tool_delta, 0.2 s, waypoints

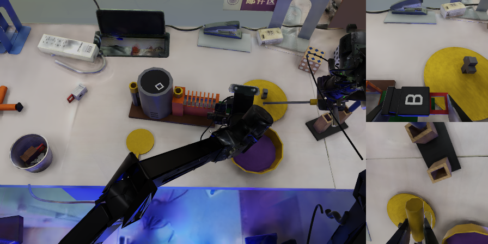R 372 706 444, 3 97 25, -5 25 -97, 15. L 166 770 469, 12 49 86, 99 0 -13, 65. Camera 840, 1 88 47, 100 -1 0

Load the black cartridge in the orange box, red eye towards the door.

R500500501500500500485 L490499506500499501459
